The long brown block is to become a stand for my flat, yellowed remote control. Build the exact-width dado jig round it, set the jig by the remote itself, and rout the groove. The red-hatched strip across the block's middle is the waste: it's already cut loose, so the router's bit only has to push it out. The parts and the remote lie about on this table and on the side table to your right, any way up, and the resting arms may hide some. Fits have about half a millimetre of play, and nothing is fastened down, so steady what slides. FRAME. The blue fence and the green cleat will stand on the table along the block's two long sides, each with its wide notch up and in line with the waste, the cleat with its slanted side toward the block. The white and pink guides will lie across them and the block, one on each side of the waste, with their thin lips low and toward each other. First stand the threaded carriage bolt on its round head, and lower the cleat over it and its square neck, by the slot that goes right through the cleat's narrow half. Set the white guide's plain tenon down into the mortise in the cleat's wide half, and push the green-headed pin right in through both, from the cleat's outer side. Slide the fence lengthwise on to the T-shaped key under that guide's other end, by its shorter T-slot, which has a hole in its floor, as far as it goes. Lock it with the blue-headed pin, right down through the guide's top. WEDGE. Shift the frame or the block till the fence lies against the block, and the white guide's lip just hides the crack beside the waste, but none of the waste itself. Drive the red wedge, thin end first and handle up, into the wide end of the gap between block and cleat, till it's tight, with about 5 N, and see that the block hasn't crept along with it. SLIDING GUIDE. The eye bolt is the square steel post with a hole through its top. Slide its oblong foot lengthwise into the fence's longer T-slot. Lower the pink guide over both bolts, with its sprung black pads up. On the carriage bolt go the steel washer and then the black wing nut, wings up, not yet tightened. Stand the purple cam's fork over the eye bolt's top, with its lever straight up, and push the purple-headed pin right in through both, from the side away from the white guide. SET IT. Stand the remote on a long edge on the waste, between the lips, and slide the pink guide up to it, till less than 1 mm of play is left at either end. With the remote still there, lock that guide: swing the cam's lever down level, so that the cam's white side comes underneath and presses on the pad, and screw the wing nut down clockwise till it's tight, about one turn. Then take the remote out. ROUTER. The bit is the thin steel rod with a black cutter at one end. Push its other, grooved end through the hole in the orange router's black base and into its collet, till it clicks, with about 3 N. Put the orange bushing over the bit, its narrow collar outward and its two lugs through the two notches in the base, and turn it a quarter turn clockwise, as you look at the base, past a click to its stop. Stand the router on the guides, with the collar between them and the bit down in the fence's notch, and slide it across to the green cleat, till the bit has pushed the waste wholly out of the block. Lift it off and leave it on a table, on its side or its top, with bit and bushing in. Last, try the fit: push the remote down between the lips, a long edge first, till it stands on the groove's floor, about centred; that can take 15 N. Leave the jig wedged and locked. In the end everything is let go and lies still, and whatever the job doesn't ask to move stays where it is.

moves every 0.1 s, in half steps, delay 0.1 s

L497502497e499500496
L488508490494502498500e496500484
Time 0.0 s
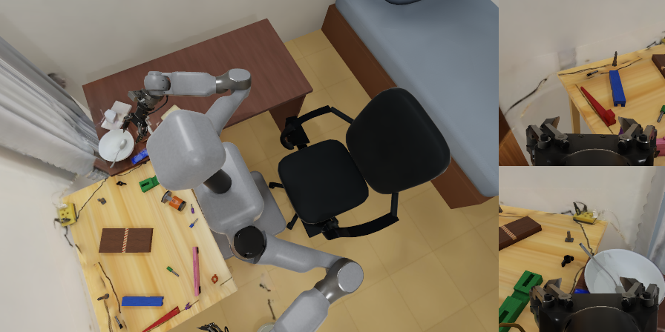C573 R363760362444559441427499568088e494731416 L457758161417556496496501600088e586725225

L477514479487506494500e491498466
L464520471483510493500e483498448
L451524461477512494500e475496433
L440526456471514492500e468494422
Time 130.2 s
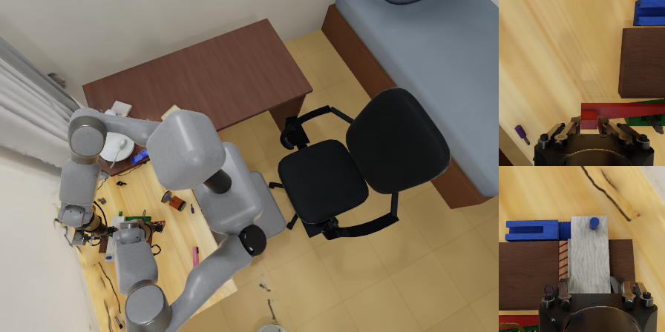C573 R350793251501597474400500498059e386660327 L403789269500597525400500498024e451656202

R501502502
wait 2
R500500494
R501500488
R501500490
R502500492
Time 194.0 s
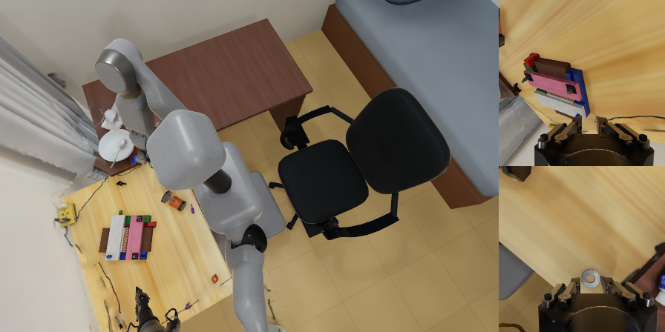C573 R396801349500600500405500532030e415638368 L394766203442567547487549414020e508659176

R498454493500490500490
R497442487500478500490
R483440456501458502490
R477442425499442502490
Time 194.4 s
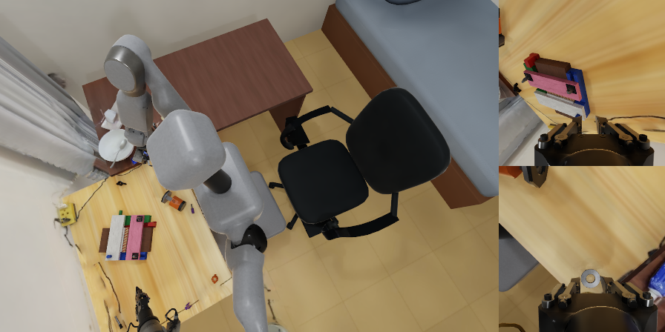C573 R395789345500600500401500516030e425631363 L394766203442567547487549414020e508659176

R472452407500434500490
R467462402500434500490
R466470397500432500490
R466474397499432502490
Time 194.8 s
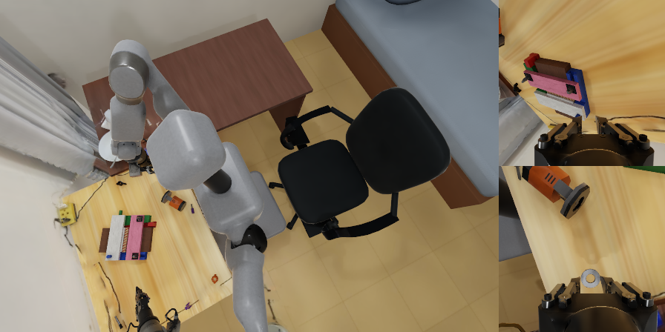C573 R391782327501600500404501473030e427629356 L394766203442567547487549414020e508659176

R467478395499434502490e463512475
R469480394500434500490e456516479
R468484389498434499490
R465486393498434499490
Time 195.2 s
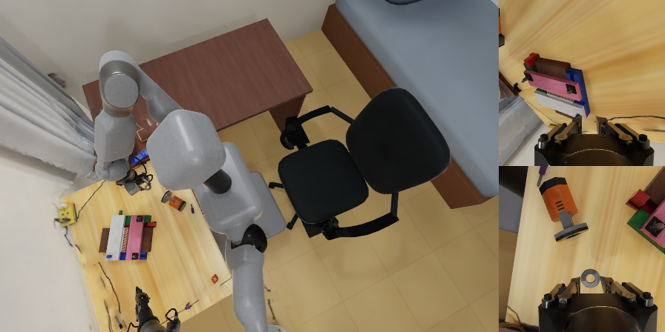C573 R385778306501600500429501430030e420631349 L394766203442567547487549414020e508659176

R467490395500434500490
R466494397499434502490e441534467
R469506402499434502490e430546474
R473518403498436499490
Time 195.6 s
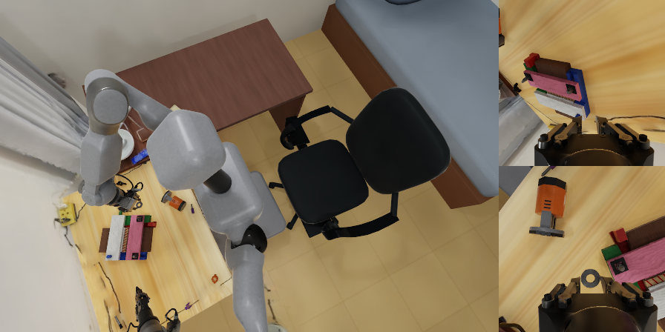C573 R378777283500600501477501403030e409637339 L394766203442567547487549414020e508659176

R483528435498452499490
R489534464498470499490e451542489
R495522488501486498490e465530505
R499508496
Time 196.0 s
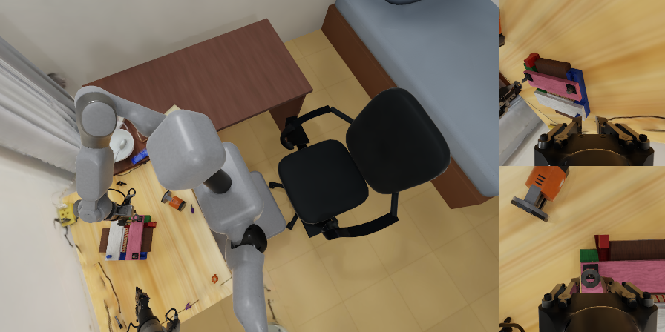C573 R376782274501600500503500400030e400643334 L394766203442567547487549414020e508659176

R499498498
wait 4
R500506500
R500512500
R500516500
